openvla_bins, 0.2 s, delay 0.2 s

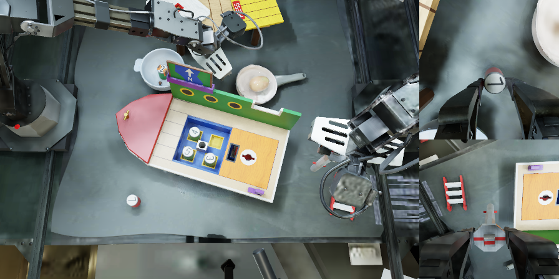R 246 29 629, 0 31 95, -94 -31 10, 38. L 8 -198 880, 22 9 97, 62 76 -21, 27. Camera 825, 1 -30 -95

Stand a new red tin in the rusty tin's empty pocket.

128 128 128 128 128 128 108 142 121 94 132 150 120 67
